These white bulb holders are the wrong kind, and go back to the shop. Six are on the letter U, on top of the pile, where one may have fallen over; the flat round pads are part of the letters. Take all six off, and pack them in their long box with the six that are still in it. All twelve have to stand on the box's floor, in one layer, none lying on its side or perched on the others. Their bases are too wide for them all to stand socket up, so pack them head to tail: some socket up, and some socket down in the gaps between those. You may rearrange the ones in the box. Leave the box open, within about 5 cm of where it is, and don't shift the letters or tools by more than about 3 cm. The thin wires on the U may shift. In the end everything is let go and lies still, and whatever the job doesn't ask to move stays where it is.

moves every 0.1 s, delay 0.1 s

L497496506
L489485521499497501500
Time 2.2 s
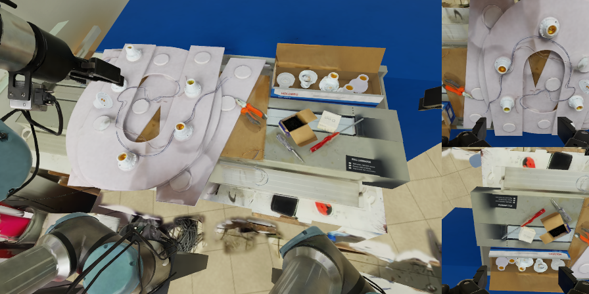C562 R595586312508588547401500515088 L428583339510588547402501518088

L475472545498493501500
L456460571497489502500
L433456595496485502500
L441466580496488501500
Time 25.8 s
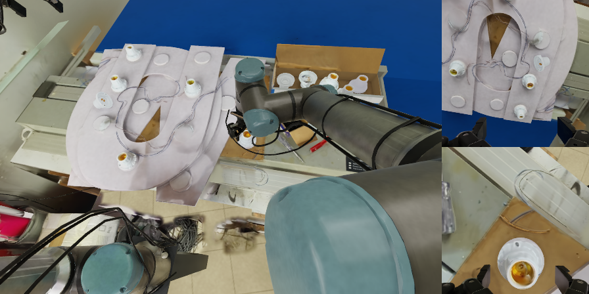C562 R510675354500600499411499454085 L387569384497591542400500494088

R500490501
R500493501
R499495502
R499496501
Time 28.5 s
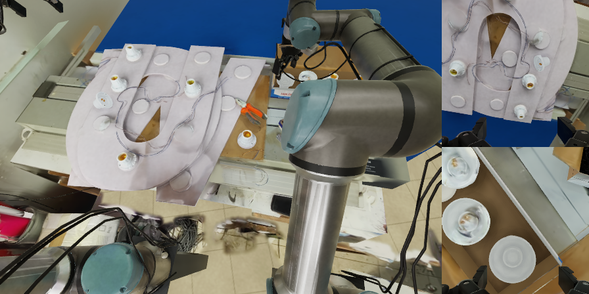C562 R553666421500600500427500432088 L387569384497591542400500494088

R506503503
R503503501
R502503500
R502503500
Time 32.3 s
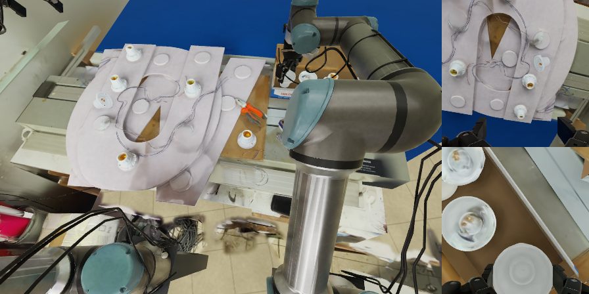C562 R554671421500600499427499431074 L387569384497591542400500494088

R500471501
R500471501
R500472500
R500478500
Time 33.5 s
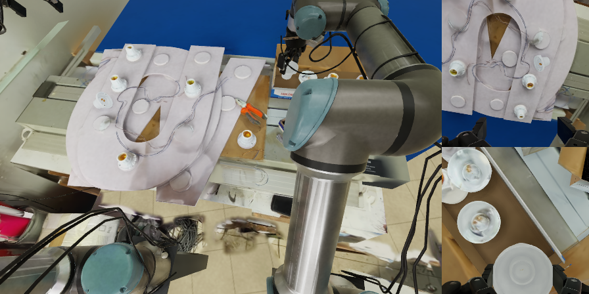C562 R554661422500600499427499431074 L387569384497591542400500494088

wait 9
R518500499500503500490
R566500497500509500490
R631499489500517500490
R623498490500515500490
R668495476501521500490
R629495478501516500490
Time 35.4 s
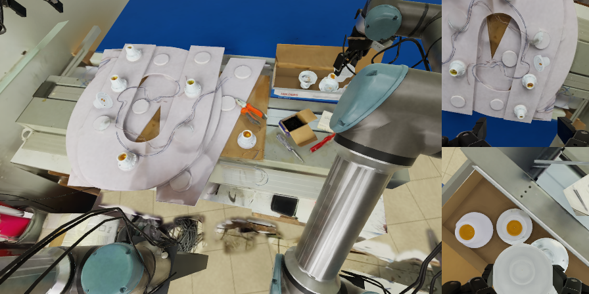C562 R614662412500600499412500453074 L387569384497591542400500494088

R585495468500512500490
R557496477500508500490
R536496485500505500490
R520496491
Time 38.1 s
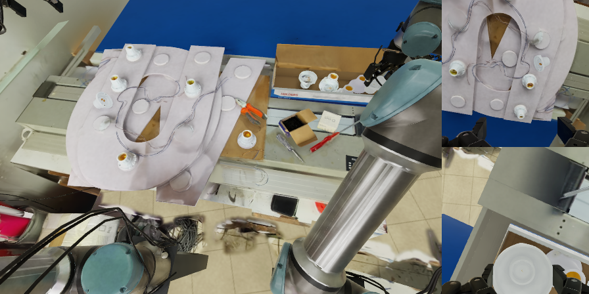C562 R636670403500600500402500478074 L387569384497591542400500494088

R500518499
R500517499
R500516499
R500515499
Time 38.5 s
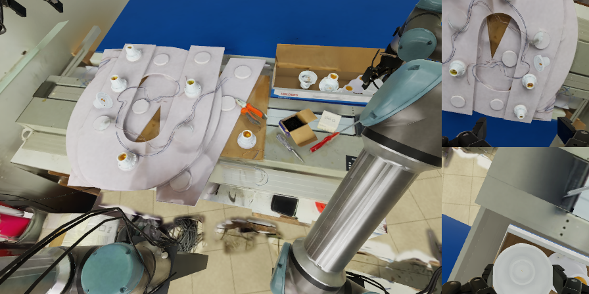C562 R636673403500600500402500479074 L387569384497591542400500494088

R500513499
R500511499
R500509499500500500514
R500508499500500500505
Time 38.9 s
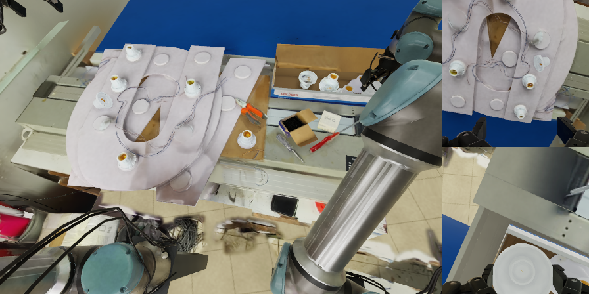C562 R636676403500600500402500479074 L387569384497591542400500494088

R500506499500500500505
R500505499499500500505
R500504499499500501505
R500504499499500501494
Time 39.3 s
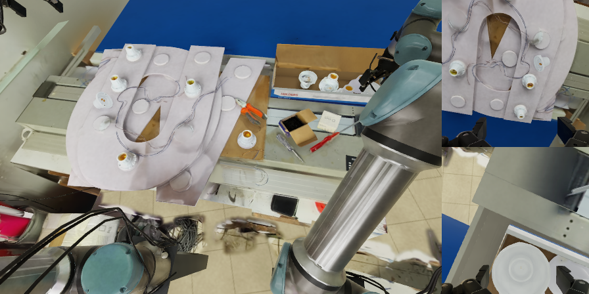C562 R636676402500600500402500479078 L387569384497591542400500494088

R500500500
R500496500
R500491500
R500487500
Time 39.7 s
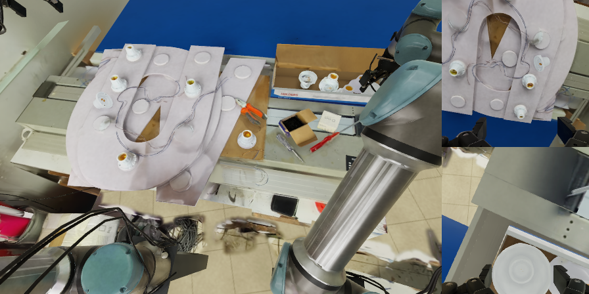C562 R636677402500600499402499479078 L387569384497591542400500494088

R500483500
R500480501
R500476501501500499510
R500474501501500499510
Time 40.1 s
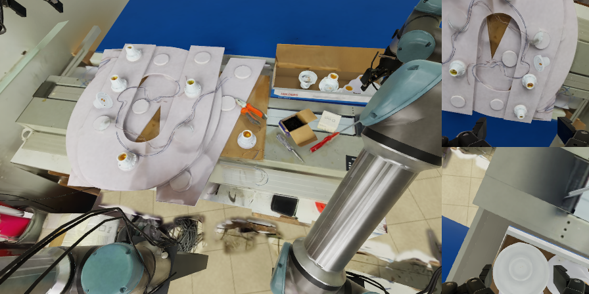C562 R636674402499600499402499479078 L387569384497591542400500494088

R500475501501500499510
R500476501501500499510
R500481501501500500506
R500486501
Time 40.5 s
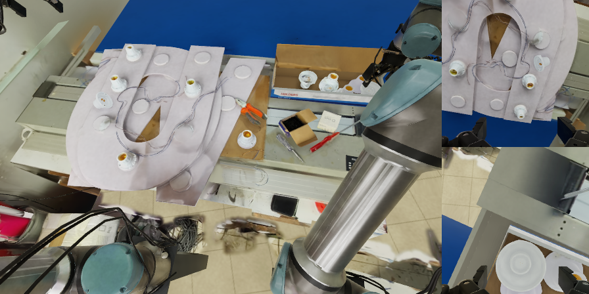C562 R636669402500600499402500479088 L387569384497591542400500494088

R500490501
R499493501
R500494501
R500496500
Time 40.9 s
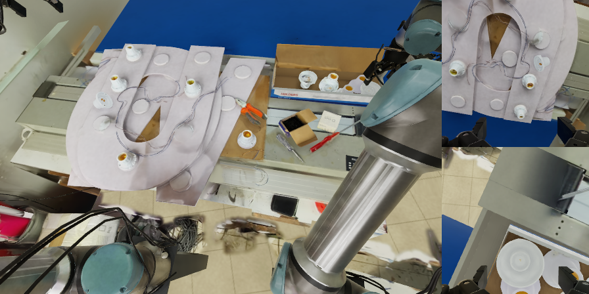C562 R636667402499600499402499479088 L387569384497591542400500494088

R500497500
hold
hold
hold
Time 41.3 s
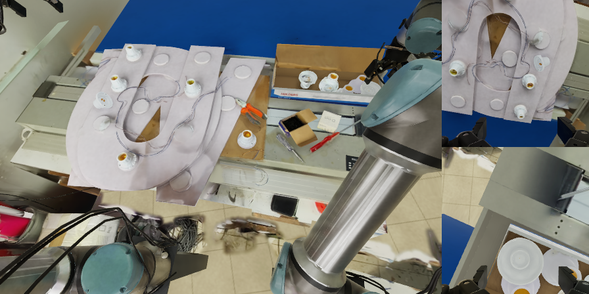C562 R636666402500600500402500479088 L387569384497591542400500494088

hold
R500502500
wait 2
R484501509499498500500
R444502529499492500500
R390502551500485500500
R397502547500486500500
R360502554500482500500
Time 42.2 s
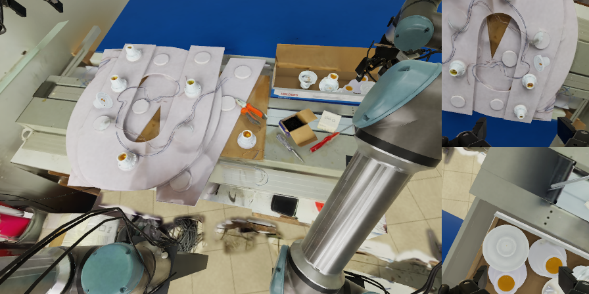C562 R621666410500600500404500471088 L387569384497591542400500494088

R392502539500486500500
R374502539500485500500
R388502530500486500500
R414502522500490500500
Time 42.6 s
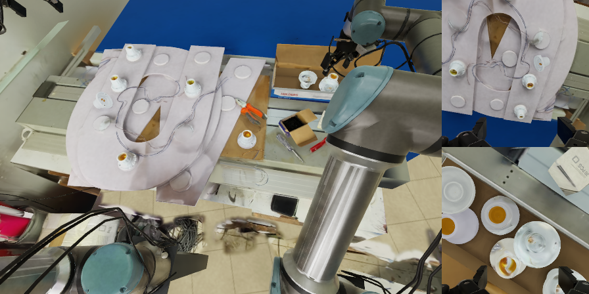C562 R593666420500600500409500460088 L387569384497591542400500494088

R442502513500493500500
R468502507500496500500
R484501503
R492501502
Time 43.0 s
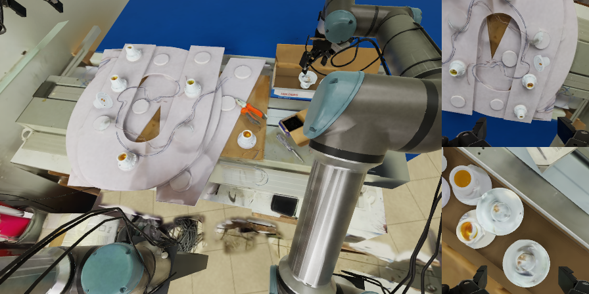C562 R579667423500600500411500454088 L387569384497591542400500494088

R496501501
R498501500
hold
hold
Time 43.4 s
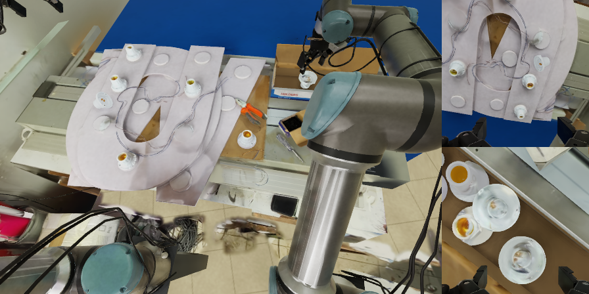C562 R578667423500600500411500454088 L387569384497591542400500494088

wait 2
R501504499
R500507499
R500512498
R499515499
R499518499
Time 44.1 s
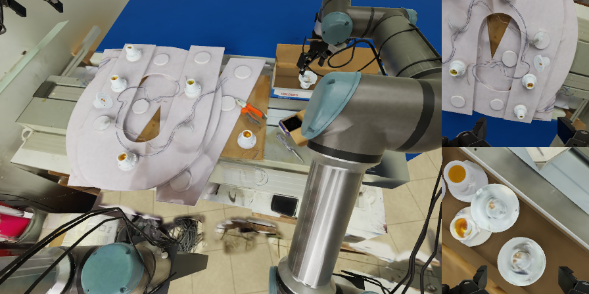C562 R578669423500600500411500454088 L387569384497591542400500494088

R500520499
R500521500
R500521500
R500519500
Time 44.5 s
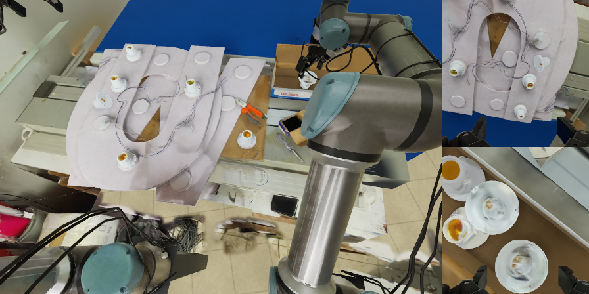C562 R578673423500600500411500454088 L387569384497591542400500494088

R500518500
R500514500
R500512500
R500508500
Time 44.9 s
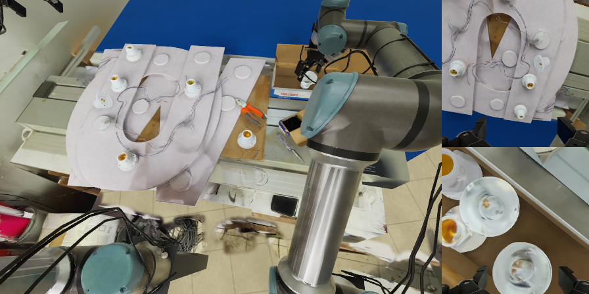C562 R578677423500600500411500454088 L387569384497591542400500494088

R500505500
R500502500500500500460
R500500501500500500460
R500499501500500500460
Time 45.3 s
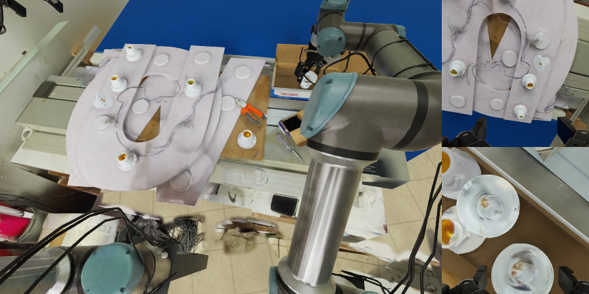C562 R578678423500600500411500454088 L387569384497591542400500494088

hold
R500499501500500500460
R500499500500500500460
R500495500500500500460
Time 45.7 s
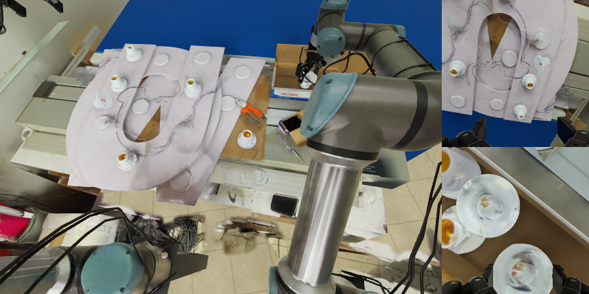C562 R578678423500600500411500454073 L387569384497591542400500494088

R500491500500500500460
R500485500
R500480500
R500476501
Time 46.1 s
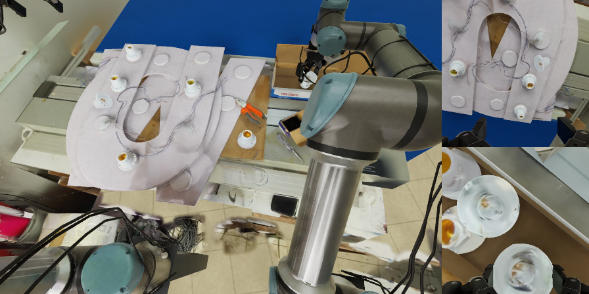C562 R578677423500600499411499454073 L387569384497591542400500494088

R500473501
R500472501
R500472500
R500472500
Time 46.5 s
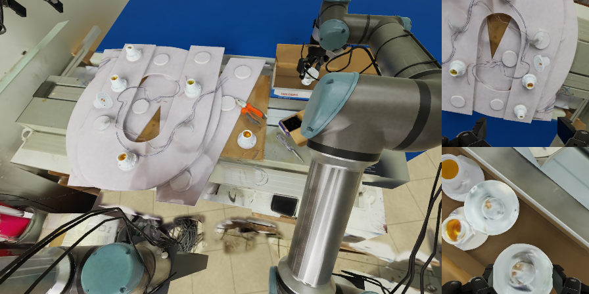C562 R578671423500600499411499454073 L387569384497591542400500494088

R500472500
R500472500
R500472501
R500478501
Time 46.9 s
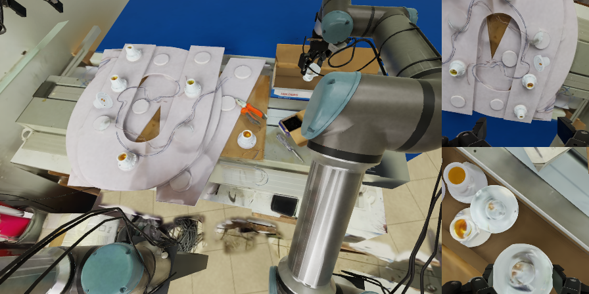C562 R578666423500600499411499454073 L387569384497591542400500494088

R500483501
R500489500
R500492500
R500494500
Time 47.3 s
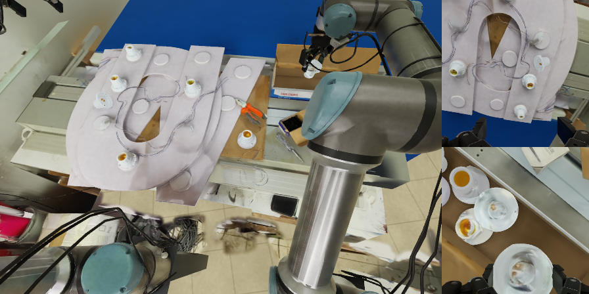C562 R578663423500600499411499454073 L387569384497591542400500494088

R500495500
R500496500
R500498500
hold
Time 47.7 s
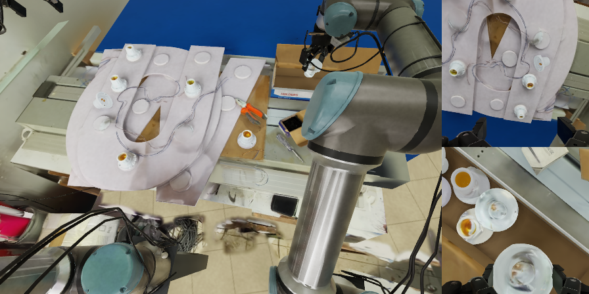C562 R578662423500600500411500454073 L387569384497591542400500494088

hold
hold
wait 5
R542500499
R619498491500501500490
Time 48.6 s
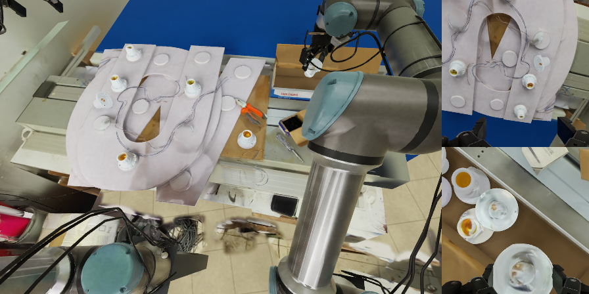C562 R578661423500600500411500454073 L387569384497591542400500494088

R618498491
R600499491
R605499486499502500490
R574499489
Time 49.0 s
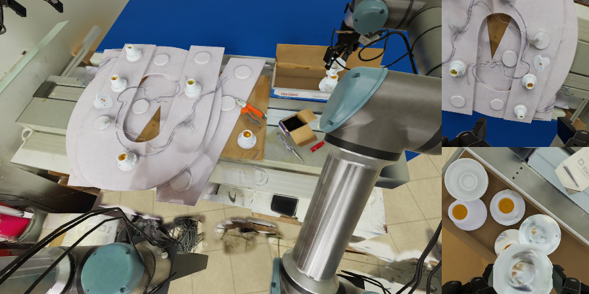C562 R604661421500600500411500455073 L387569384497591542400500494088

R555500491
R534500494
R517501497
R509501498
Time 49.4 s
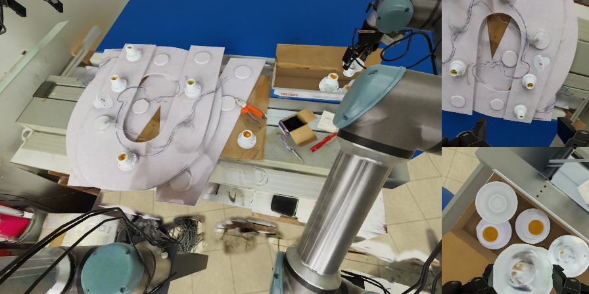C562 R617660419500600500410500456073 L387569384497591542400500494088

R504501499
R502501499
hold
hold
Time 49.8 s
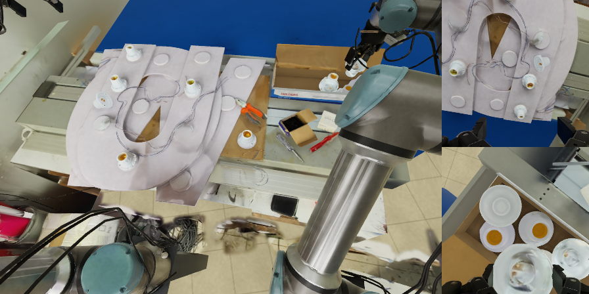C562 R618661419500600499410500456073 L387569384497591542400500494088

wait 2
R499503501
R499507501
R499512501
R499516501
R499520501
R499522501
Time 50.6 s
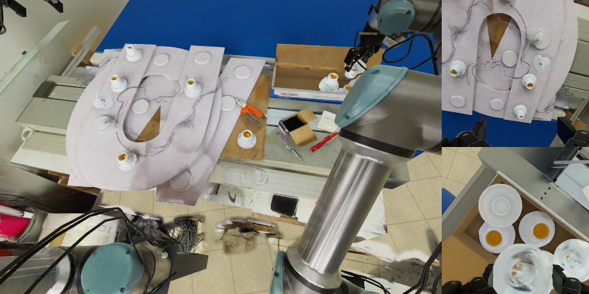C562 R618663419500600499410500456073 L387569384497591542400500494088

R499523501
R499523500
R499522500
R499522500
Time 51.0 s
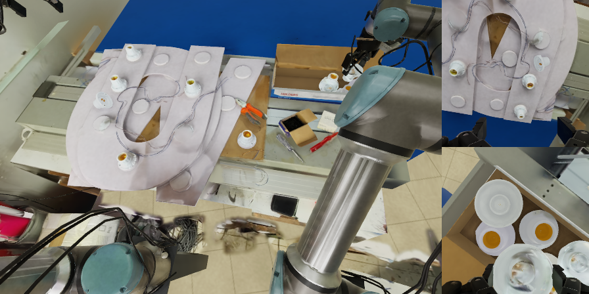C562 R618669419500600499410500456073 L387569384497591542400500494088

R500519500
R500518500
R500515500
R500514500
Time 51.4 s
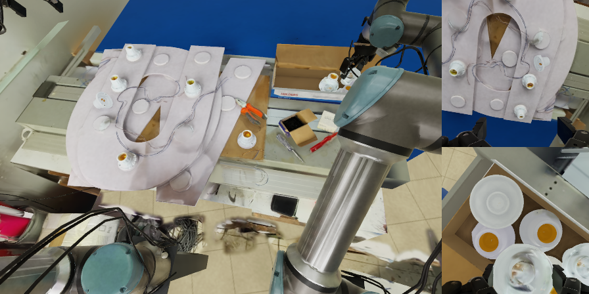C562 R618673419500600499410500456073 L387569384497591542400500494088

R500513500
R500512500
R500510500
R499509500
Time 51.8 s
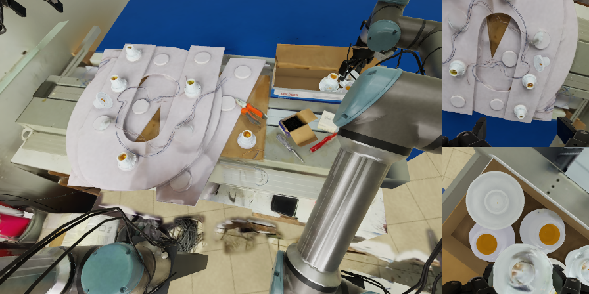C562 R618676419500600499410500456073 L387569384497591542400500494088

R499506500500500500514
R500505500
R500503500
R500502500
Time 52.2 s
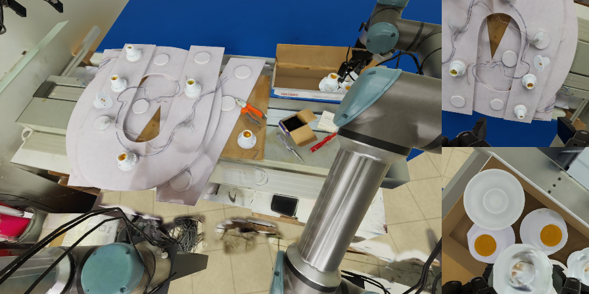C562 R618677419500600499410500456073 L387569384497591542400500494088

hold
R500501500500500500492
R500498500500500500491
R500495500500500500491
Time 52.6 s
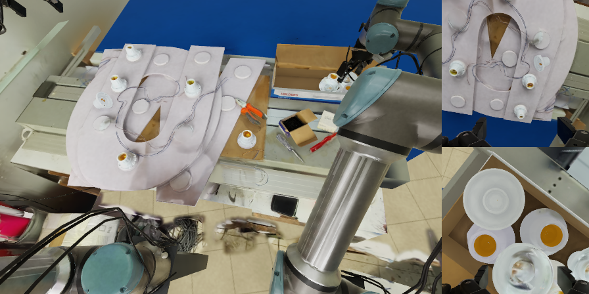C562 R618678419500600499410500456086 L387569384497591542400500494088

R500490500500500500491
R500486500500500500495
R500481501
R500478501
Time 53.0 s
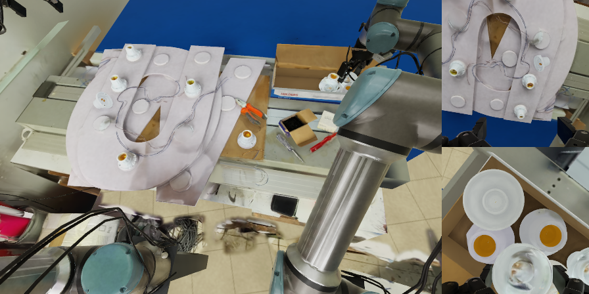C562 R618677419500600499410499456077 L387569384497591542400500494088

R500475501501500500512
R500474501501500500512
R500474501501500500512
R500475501501500500512
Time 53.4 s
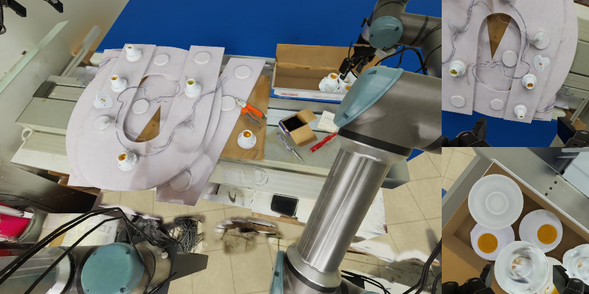C562 R618672419500600499410499456082 L387569384497591542400500494088

R500480501501500500506
R500485501
R500489501
R500492501
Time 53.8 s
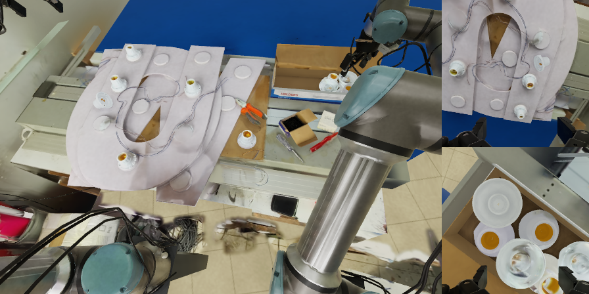C562 R618668419500600499410499456088 L387569384497591542400500494088

R500494500
R500496500
hold
hold
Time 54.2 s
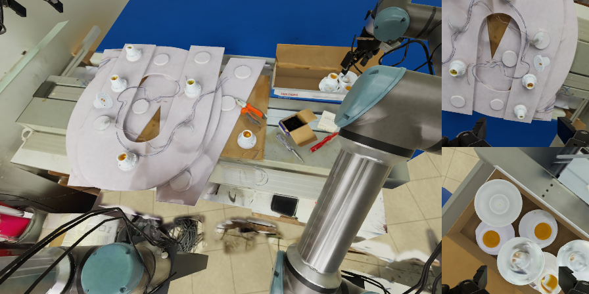C562 R618666419500600500410500456088 L387569384497591542400500494088

hold
R500502500
R500503500
R500502500
R500502500
R500502500
R500502500
R500502500
R493502499
R474500497
R445497493
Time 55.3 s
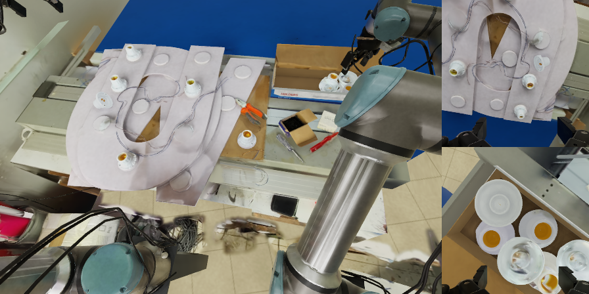C562 R617667419500600500410499456088 L387569384497591542400500494088

R410493486500501500500
R377489476500502499500
R395490478
R376490464500503499500
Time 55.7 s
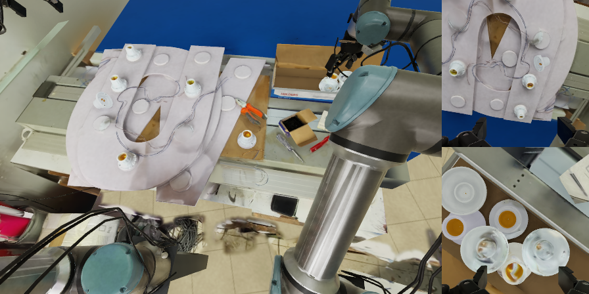C562 R595667416500600499410499456088 L387569384497591542400500494088

R361492448
R387493455
R372495437501503500500
R407496450
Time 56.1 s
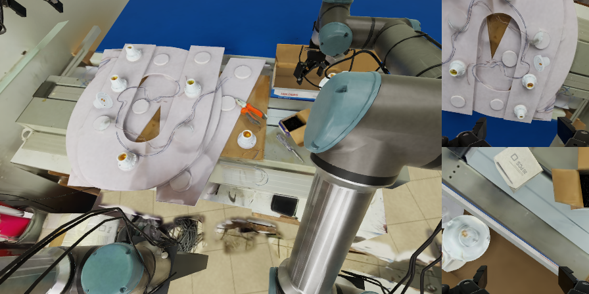C562 R566666405500600499409500458088 L387569384497591542400500494088

R392497432
R383499415501503500500
R405499428
R401502414
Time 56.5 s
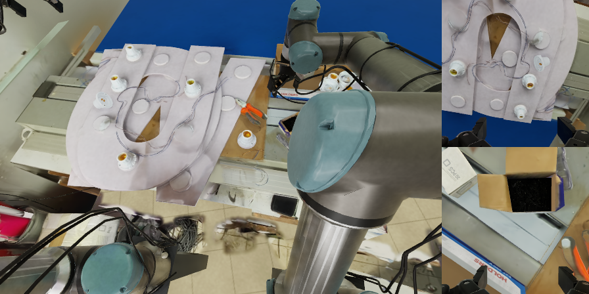C562 R540666389500600499408500460088 L387569384497591542400500494088

R408504407501502500500
R429503425
R435504422
R446504429500502500500
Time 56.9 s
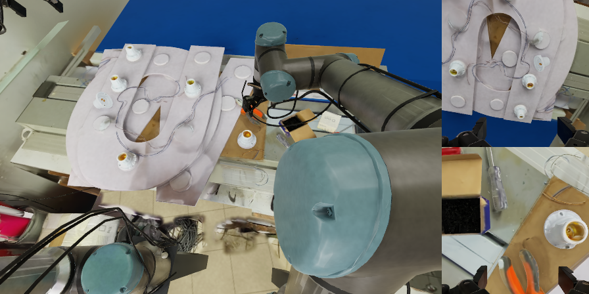C562 R520667369500600500408500462088 L387569384497591542400500494088

R458503441
R471502458
R482500474
R490499487
